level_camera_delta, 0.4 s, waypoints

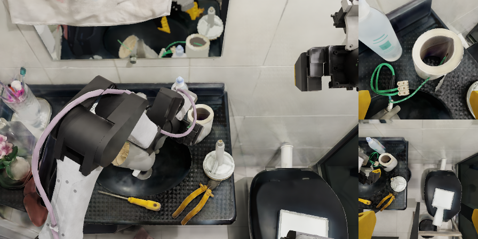R 263 487 332, -3 89 46, 100 1 5, 94. L 5 878 444, 36 75 55, 84 -1 -54, 94. Camera 1027, 0 89 45, 100 0 0

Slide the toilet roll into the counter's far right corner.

L509518482500503500500
